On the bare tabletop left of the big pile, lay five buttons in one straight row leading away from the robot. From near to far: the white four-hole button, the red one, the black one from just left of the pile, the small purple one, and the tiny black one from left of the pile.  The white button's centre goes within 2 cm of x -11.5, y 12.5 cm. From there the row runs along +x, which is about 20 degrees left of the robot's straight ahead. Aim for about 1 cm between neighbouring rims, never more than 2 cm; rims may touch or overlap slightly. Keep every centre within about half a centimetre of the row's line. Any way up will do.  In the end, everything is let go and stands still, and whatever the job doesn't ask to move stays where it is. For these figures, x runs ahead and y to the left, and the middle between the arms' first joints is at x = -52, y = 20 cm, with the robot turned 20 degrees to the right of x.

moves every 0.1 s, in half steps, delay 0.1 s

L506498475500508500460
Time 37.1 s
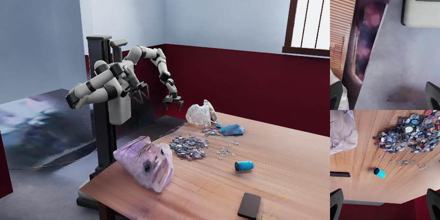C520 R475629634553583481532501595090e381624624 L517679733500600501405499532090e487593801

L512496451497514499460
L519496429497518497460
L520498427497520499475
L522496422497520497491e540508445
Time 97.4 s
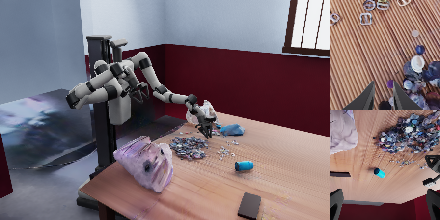C520 R475629634553583481532501595090e381624624 L571696654532580448413503451020e493645734

L502502493
L502504495
L501508497
L501510497
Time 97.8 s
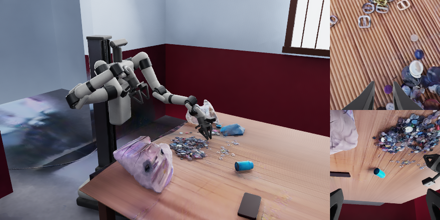C520 R475629634553583481532501595090e381624624 L571698653532579448413502450020e493645733

L503508497
L503502497
L503498497
L503496497
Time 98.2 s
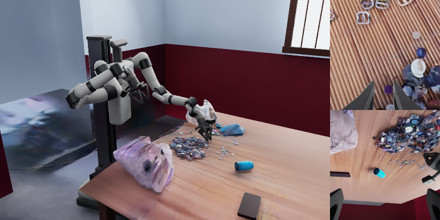C520 R475629634553583481532501595090e381624624 L571699653532579448413502450020e493645733

L503496497
L503496497
L503496497
hold
hold
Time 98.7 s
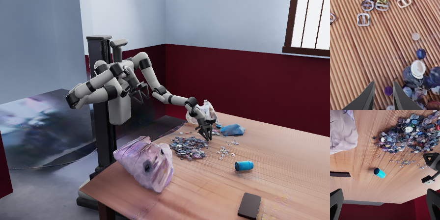C520 R475629634553583481532501595090e381624624 L571699653533579447413503450020e492646733

hold
L496500499
L494502500
L489506500
L489504500
L491506499
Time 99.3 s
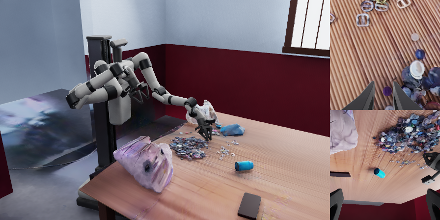C520 R475629634553583481532501595090e381624624 L570699652533578447414503450020e492646733

L493510498
L494514500
L496512499
L496512501
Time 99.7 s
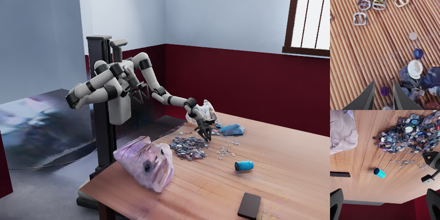C520 R475629634553583481532501595090e381624624 L570700653533578447413502450020e492647733

L498512501
L498512501
L498514501
L498512501
